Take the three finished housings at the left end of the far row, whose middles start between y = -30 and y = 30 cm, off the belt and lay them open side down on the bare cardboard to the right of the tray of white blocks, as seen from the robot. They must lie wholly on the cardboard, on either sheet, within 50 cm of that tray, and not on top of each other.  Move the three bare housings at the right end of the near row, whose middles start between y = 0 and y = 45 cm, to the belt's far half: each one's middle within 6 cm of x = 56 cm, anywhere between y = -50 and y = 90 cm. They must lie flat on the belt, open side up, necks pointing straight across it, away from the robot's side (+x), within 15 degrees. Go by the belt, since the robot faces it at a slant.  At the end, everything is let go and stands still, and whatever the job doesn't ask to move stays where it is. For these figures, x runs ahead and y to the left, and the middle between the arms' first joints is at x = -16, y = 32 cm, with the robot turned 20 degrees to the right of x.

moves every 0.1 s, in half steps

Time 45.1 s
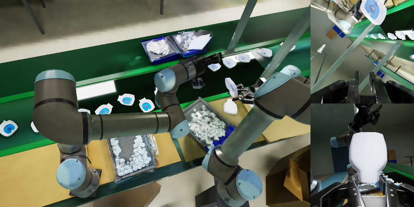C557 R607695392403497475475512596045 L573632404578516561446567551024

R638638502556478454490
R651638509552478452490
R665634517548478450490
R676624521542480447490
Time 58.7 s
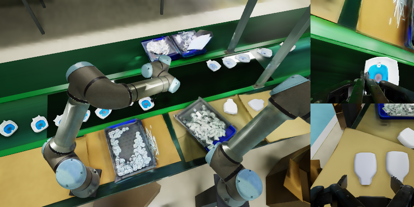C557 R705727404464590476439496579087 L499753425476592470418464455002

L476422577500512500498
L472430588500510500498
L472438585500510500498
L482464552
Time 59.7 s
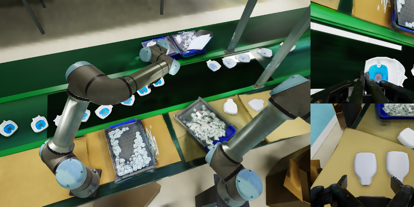C557 R705727404464590476439496579087 L494741445474593472414465462002

L453604655500524500498
L448600642500524500498
L468556573500512500498
L489516519
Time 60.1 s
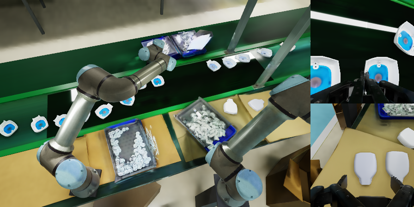C557 R705727404464590476439496579087 L487755465471593476410465473002

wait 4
L500506500
L500512500
L500516500
L499518498
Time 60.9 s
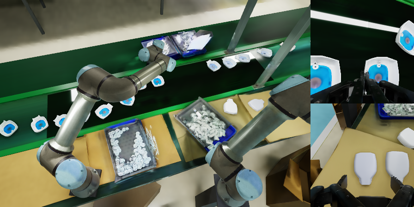C557 R705727404464590476439496579087 L487757465471593476410465473002

L500514500
L500508500
L500504500498500501522
L500500500500500500522
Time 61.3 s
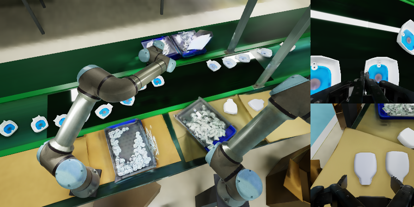C557 R705727404464590476439496579087 L487758465471593476411465473008

L500502500500500500522
L499502498500500500510
L506478505
L513458510
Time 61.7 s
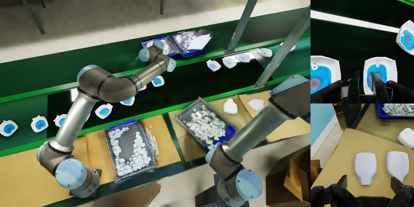C557 R705727404464590476439496579087 L487756466471592476411465473024

L519444515
L518446514
L513466510
L505488504
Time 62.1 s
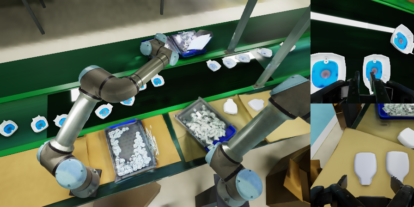C557 R705727404464590476439496579087 L490748468471593476411465473024

hold
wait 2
L495502496499496498500
L480504490499482496500
L458504482499462493500
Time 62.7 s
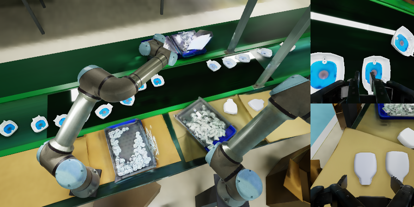C557 R705727404464590476439496579087 L488749467474593473412466467024

L438502472501442492500
L424502460498428491500
L415502449495420491500
L415498442493418491500
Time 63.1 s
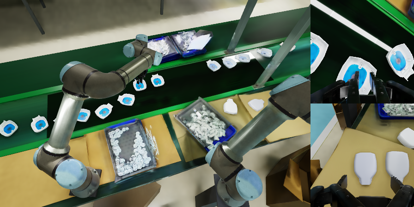C557 R705727404464590476439496579087 L474750459494593464434469432024

L418496437491418492500
L425492436491424492500
L436492441489434493500
L452492451491448495500
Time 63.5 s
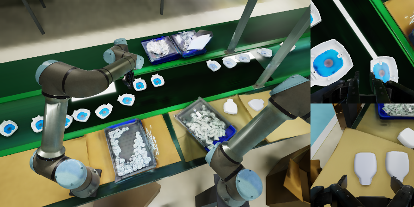C557 R705727404464590476439496579087 L461749448516590460470466411024

L470496470492468496500
L486496488499486498500
L496498498
hold
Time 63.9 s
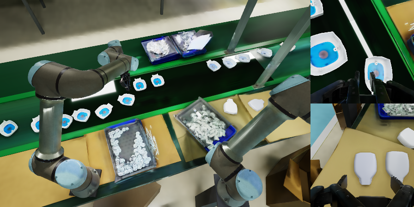C557 R705727404464590476439496579087 L459748445521590461479465409024

hold
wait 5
L501508494
L501516492
L501522489
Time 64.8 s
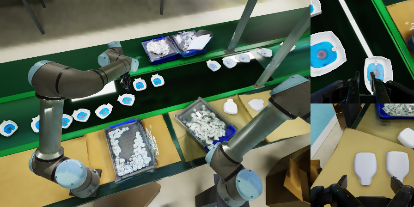C557 R705727404464590476439496579087 L459750444521590461479465409024

L501522489
L503526488
L506526488
L507526489
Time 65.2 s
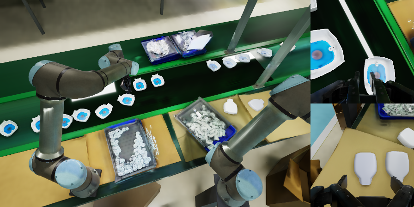C557 R705727404464590476439496579087 L459754442521590461479466409024

L506526488
L504524489
L504524489
L504516495497500500476
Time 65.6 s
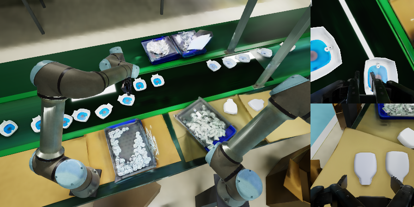C557 R705727404464590476439496579087 L460757441521590461479466409024

L502508496497500500476
L500502500500500500477
L500500500500500500491
hold
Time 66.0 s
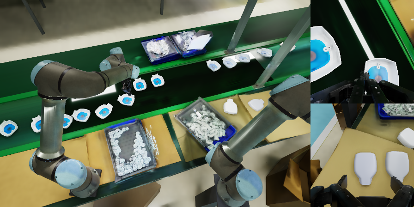C557 R705727404464590476439496579087 L460758440521589461479465409002

hold
L497476510500508500500
L493448521500514500498
L486432544500522500498
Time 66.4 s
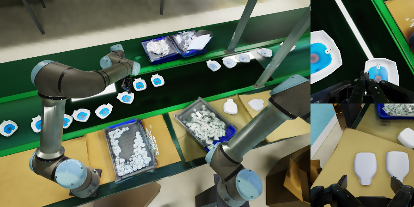C557 R705727404464590476439496579087 L460753442518589459473464411002

L481432560502524499498
L486460547502518499498
L492486519500508500498
hold
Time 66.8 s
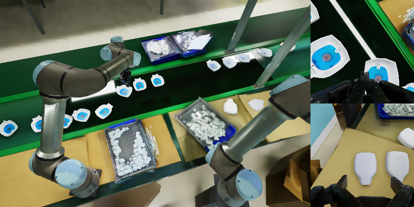C557 R705727404464590476439496579087 L458746449515589458465465413002

hold
hold
hold
L496502505500514500498
L495504509500530500498
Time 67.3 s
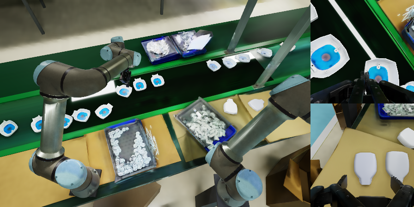C557 R705727404464590476439496579087 L457746449513589457461465415002

L497510512500542500498
L499514511500542500498
L496518511500542500498
L496518511500542500498
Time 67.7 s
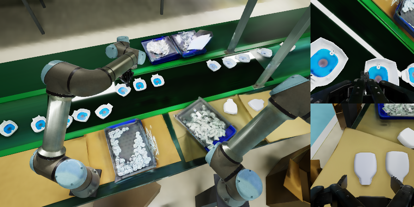C557 R705727404464590476439496579087 L456749452501589455439465429002

L496520511500542500498
L499522511500542500498
L496524511500542500498
L497524510500540500498
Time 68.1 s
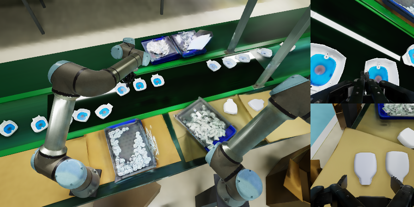C557 R705727404464590476439496579087 L456752454490589456424465445002

L496524508500540500498
L498524507500542500498
L499522506500538500498
L500522503500532500498
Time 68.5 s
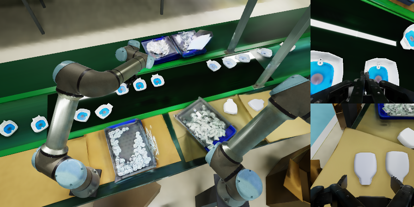C557 R705727404464590476439496579087 L455757455479590461412465468002

L500514500500518500498
L499506498500508500498
L500500497498500501522
L500500500500500500522
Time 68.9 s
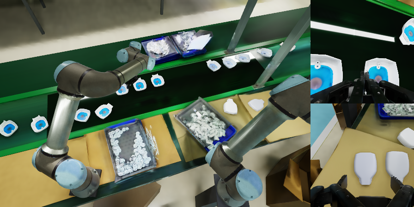C557 R705727404464590476439496579087 L455758455477589462410465473008

L500500500500500500522
L500500500500500500510
L504462505
L507430512
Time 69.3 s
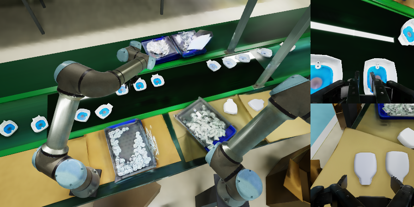C557 R705727404464590476439496579087 L455755456476589461410465473024

L497398500
L483390481
L469392463500500500540
L463406458500500500540
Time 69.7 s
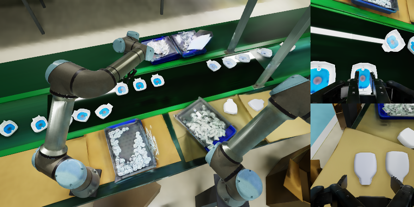C557 R705727404464590476439496579087 L452736452476589462410465473030

L475446471500500500540
L489478489500500500540
L500502500500500500540
L500502500500500500529
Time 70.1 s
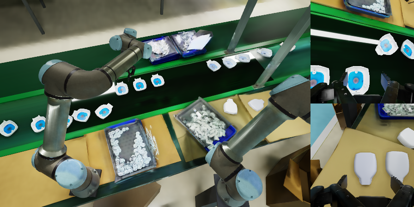C557 R705727404464590476439496579087 L450731449476589462410465473076

L500502500500500500517
L500500500500500500506
hold
hold
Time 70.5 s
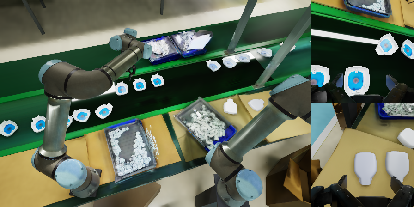C557 R705727404464590476439496579087 L450731449476589462410465473088

hold
hold
hold
hold
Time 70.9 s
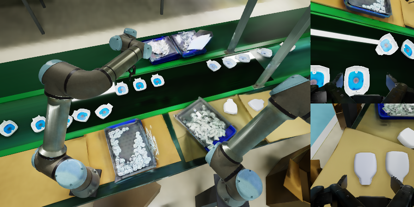C557 R705727404464590476439496579087 L450731450476589462410465473088

hold
hold
hold
hold
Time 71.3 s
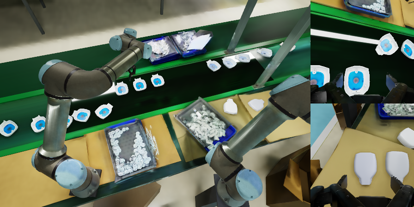C557 R705727404464590476439496579087 L450731450476589462410465473088

hold
hold
hold
hold
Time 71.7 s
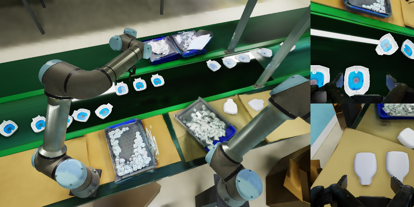C557 R705727404464590476439496579087 L450731450476589462410465473088

done
